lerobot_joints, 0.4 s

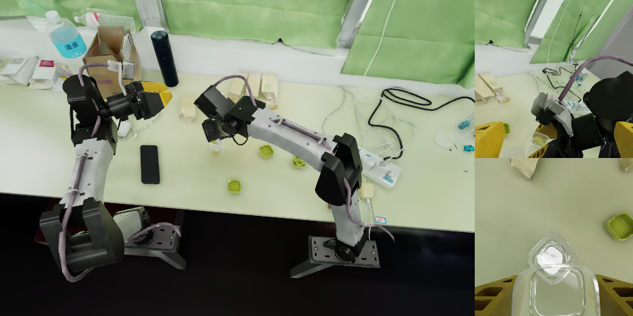R joints 58 119 112 -53 17 25, 313 101 164, 49 24 -84, 47 -88 1, 48. L joints 18 63 45 18 78 -32, 297 233 334, 49 -87 0, -74 -42 52, 78. Camera -161 25 852, 48 1 -88, 7 -100 2
{"right_j1.pos": 57.8, "right_j2.pos": 119.4, "right_j3.pos": 111.5, "right_j4.pos": -53.1, "right_j5.pos": 16.9, "right_j6.pos": 25.4, "right_grip.pos": 51, "left_j1.pos": 17.6, "left_j2.pos": 62.7, "left_j3.pos": 45.5, "left_j4.pos": 18.2, "left_j5.pos": 78.2, "left_j6.pos": -32.3, "left_grip.pos": 83}

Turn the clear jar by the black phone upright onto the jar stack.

{"right_j1.pos": 56.8, "right_j2.pos": 123.1, "right_j3.pos": 115.6, "right_j4.pos": -53.0, "right_j5.pos": 16.3, "right_j6.pos": 24.7, "right_grip.pos": 39, "left_j1.pos": 17.6, "left_j2.pos": 62.7, "left_j3.pos": 45.5, "left_j4.pos": 18.2, "left_j5.pos": 78.2, "left_j6.pos": -32.3, "left_grip.pos": 83}
